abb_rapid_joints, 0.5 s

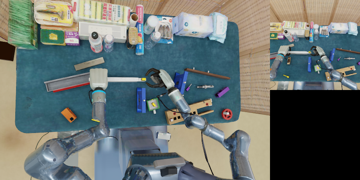R joints 36 -113 47 -90 -31 36 -42, 441 20 142, -2 97 -25, 100 1 -1, 35, tips -19 95 119, -36 122 141, -40 78 98, -55 78 85, -68 79 71. L joints -58 -71 -6 -109 10 62 41, 438 239 114, 0 -26 -97, 100 0 0, 20, tips -7 99 113, 12 115 145, 17 79 86, 33 80 75, 51 81 70. Camera 352 246 948, 4 -20 -98, -1 -98 20
T_ROB_R: MoveAbsJ [35.7,-113.0,47.2,-90.5,-30.5,36.4,-41.9], vmax, fine, tool0;
T_ROB_R: g_MoveTo 34.7;
T_ROB_R: Set_thumb [-18.5,95.1,118.6];
T_ROB_R: Set_index [-35.9,122.4,141.0];
T_ROB_R: Set_middle [-39.7,78.3,98.5];
T_ROB_R: Set_ring [-54.5,77.6,84.5];
T_ROB_R: Set_little [-68.3,79.2,70.7];
T_ROB_L: MoveAbsJ [-58.4,-70.5,-5.8,-108.6,9.6,61.9,41.5], vmax, fine, tool0;
T_ROB_L: g_MoveTo 19.6;
T_ROB_L: Set_thumb [-6.8,98.9,113.3];
T_ROB_L: Set_index [11.7,115.4,145.0];
T_ROB_L: Set_middle [16.7,79.3,86.4];
T_ROB_L: Set_ring [32.8,80.2,75.2];
T_ROB_L: Set_little [51.2,80.7,70.4];

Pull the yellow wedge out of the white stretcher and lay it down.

T_ROB_R: MoveAbsJ [37.2,-115.3,46.2,-87.1,-33.5,36.4,-39.1], vmax, fine, tool0;
T_ROB_R: g_MoveTo 33.4;
T_ROB_R: Set_thumb [-18.3,95.5,117.9];
T_ROB_R: Set_index [-35.8,121.7,140.8];
T_ROB_L: g_MoveTo 0.0;
T_ROB_L: Set_thumb [-6.7,98.9,113.4];
T_ROB_L: Set_index [11.7,114.5,144.7];
